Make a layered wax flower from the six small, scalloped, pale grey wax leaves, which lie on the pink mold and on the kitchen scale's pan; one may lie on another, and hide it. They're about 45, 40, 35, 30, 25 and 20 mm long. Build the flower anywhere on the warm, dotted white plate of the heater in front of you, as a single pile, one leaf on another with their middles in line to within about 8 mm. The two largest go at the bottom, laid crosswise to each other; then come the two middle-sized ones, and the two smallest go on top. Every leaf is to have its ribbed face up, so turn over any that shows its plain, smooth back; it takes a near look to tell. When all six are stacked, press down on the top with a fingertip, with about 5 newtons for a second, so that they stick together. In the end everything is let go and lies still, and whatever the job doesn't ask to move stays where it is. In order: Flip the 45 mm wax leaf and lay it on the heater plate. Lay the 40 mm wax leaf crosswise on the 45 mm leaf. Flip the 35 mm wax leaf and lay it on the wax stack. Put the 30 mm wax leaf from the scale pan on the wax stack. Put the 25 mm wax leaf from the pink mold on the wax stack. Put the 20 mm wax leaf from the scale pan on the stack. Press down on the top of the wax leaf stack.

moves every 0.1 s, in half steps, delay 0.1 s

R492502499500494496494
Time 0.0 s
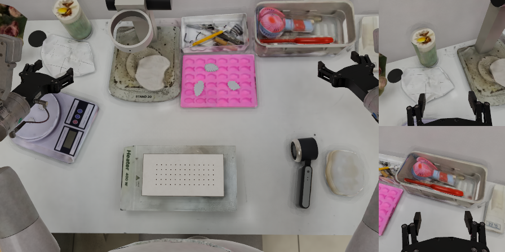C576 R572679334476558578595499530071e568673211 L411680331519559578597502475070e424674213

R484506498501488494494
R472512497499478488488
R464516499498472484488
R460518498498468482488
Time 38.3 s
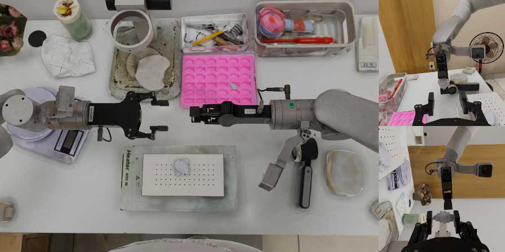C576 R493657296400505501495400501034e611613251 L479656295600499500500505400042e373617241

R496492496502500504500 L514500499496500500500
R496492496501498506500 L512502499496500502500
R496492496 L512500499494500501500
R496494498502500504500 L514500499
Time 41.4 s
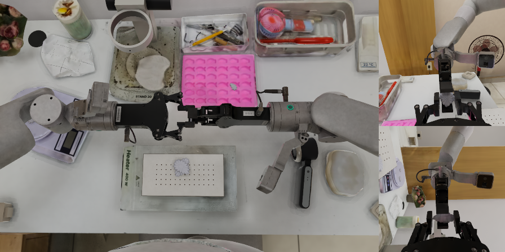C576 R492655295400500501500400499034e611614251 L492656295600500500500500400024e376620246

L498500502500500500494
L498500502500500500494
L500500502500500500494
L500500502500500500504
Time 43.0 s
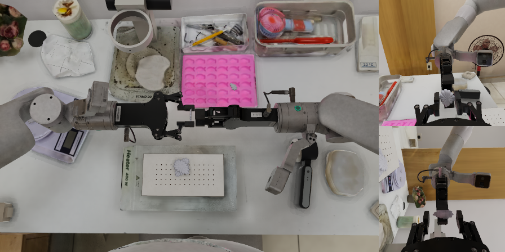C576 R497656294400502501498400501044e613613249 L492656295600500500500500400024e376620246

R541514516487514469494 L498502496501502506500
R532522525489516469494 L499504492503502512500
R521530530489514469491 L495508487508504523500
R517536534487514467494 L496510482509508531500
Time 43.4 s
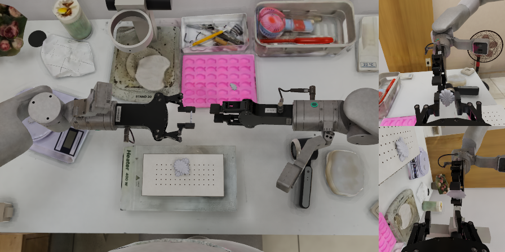C576 R504661298403524510477404512038e617608242 L492657294600507499499502400024e376618245

R513538535487514467500 L494508481511510533500
R509538533489514469500 L494508481511510535500
R507538533489512469500 L494508481511510535500
R509540531487512469500 L494506479511510535500
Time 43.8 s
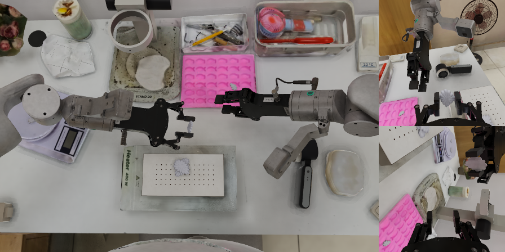C576 R507671306414548516456414526034e616605244 L491660290595532493491507401024e374612244

R509540535487512469500e485504533 L494508479511510535500
R511540535487514467500e480506536 L494506479511510533500
R507540533487514469500 L496506480511512533500e505492513
R507542533487512469500 L498508478511512535500e510494521
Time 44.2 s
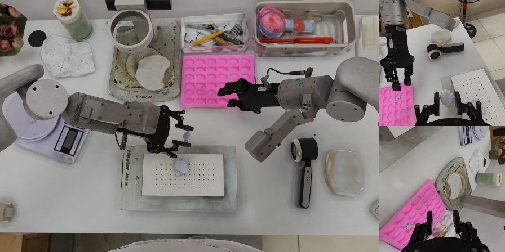C576 R510680312430569518441430540034e612605251 L489662286582556490482510402024e374608245

R507538537487512469500 L500508478511510535500
R507540535485512468500 L498508478511512535500
R509542535487514467500 L496506478511512535500
R508542537487514467500 L496508478511512535500
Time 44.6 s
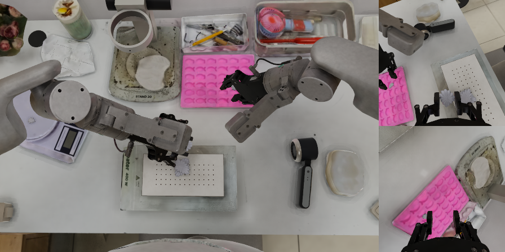C576 R513689319451585516432450554034e605604262 L488664282564576490472511404024e377605252

R507540535485512468500 L498510478511512535500
R507540535487512467500 L498510478511512535500
R507540533487512469500e431516552 L496510480509512533500
R503536528489510473500e433520544 L496508482509512531500
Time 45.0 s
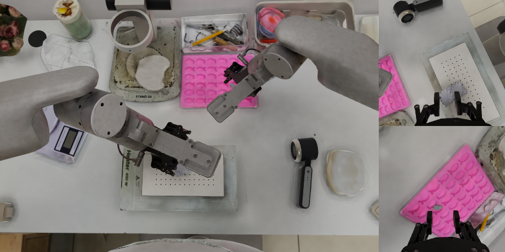C576 R516698327474596510429474565034e593605273 L487667277542591492463509408024e384600261

R500528520492508481500 L497506488506508523500
R497524514494506483500 L499508490506506519500e537484532
R501524510491506485500 L497510494506506519500
R499522506493506487500 L499508492504508518500
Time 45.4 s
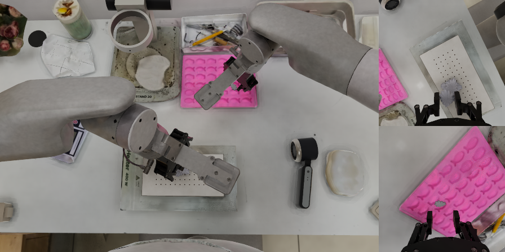C576 R517704331489599505430488570034e582607279 L486668275525597495457507410024e392595269

R502518504495506489500 L498508496503504514500
R500514502495502491500 L498506498501502510500
R500512500497502494500e473492511 L498508498503504512500
R500512500497502494500e473490509 L498510500506506519500e546462521
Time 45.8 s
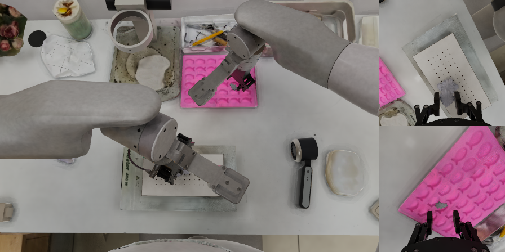C576 R518707332496600502432496573034e576608282 L486669274516599497454504411024e399591274

R501508506499502492500 L498512498506506521500e556456521
R500504504499502494500 L498506502505504513500
L498506502503502510500
L496508502503502512500
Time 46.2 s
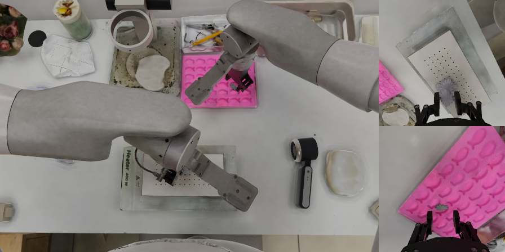C576 R518709332500600501433500574034e572607284 L486671274505600500451502413024e407585277

L498506500501502508500
Re496490502 Le510484499
Re496490502 Le504486498
R500496504
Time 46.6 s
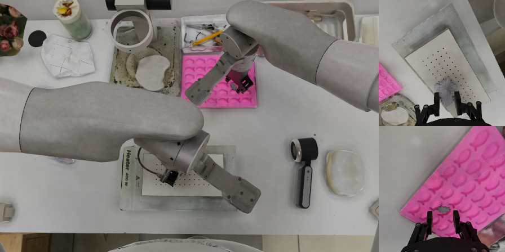C576 R518710332500600500433501574034e572607284 L486672274501600500450501413024e411583278

hold
hold
hold
hold
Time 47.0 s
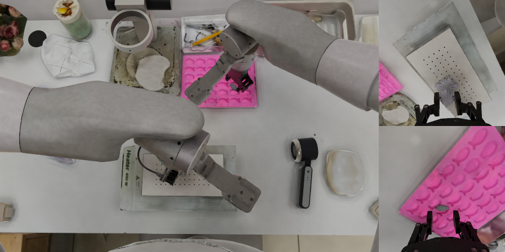C576 R518709332500600500433500574034e571607284 L486672274501600501450501413024e411582278

hold
hold
L500512498
L500522498
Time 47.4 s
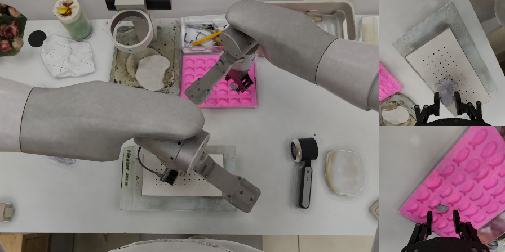C576 R518709332500600500433500574034e571606284 L486672274501600501450501413024e411583278

L498520498
L498514500e508490501
L500514502e510484499
L498512504
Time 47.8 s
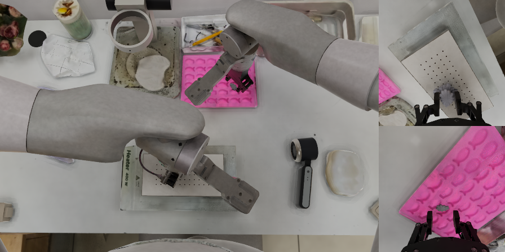C576 R518709332500600500433500574034e571606284 L486676273501600500450500413024e412584279

L498512502
L500508500
L500508500e510482499
L502508500e512478497
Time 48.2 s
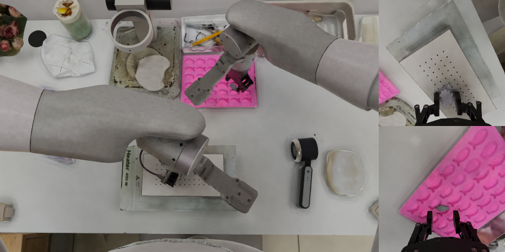C576 R518709332500600500433500574034e571606284 L486678273501600500450500413024e413583279

L497502506502500500514
L500500504500500500509
L500500504502500500506
L501500506e506488497
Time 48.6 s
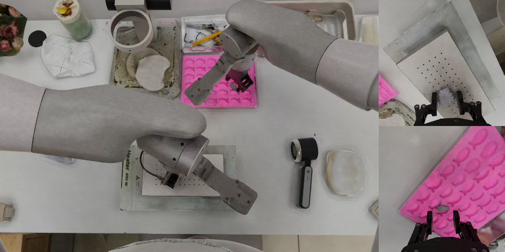C576 R518709332500600500433500574034e571606284 L486679273500600499450500414031e414580279

L500500504e504488496
hold
hold
hold
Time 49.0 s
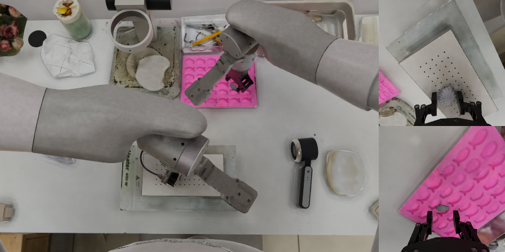C576 R518709332500600500433500574034e571606284 L486679274500600501450501414032e415579278

hold
hold
hold
hold
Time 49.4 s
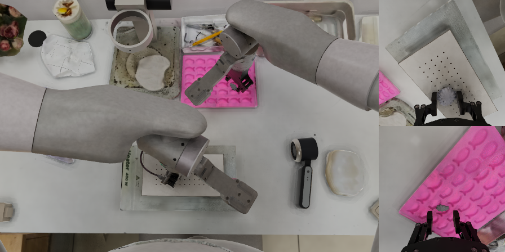C576 R518709332500600500433500574034e571606284 L485679273500600501450501413032e415579278

hold
L500480500
L500462502
L478444516
L453438526500498500500e451438445
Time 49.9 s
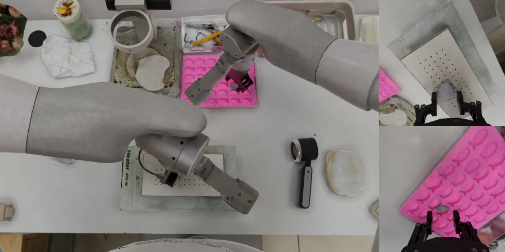C576 R518709332500600500433500574034e571606284 L485674273500600500449500414032e413576276

L438470534e447460449
L436504534
L433520528500496500500
L458512516
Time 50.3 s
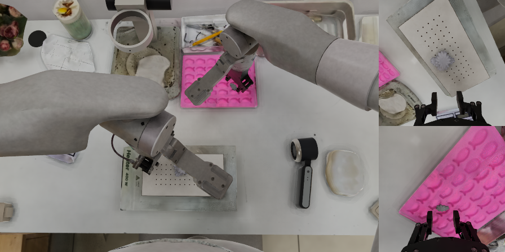C576 R518709332500600500433500574034e571606284 L473670280500600501450501413032e404569268

L458514516
L447518525
L435522528
L460512518
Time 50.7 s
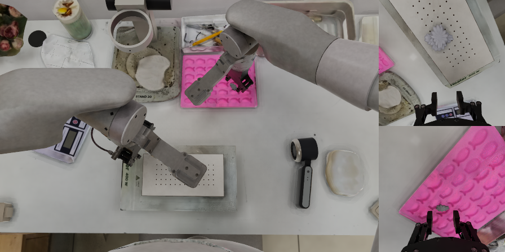C576 R518709332500600500433500574034e571606284 L463673284501600501450501413032e397571263

L458514518500496500500e466526483
L445518527e456536478
L437524526
L460516514
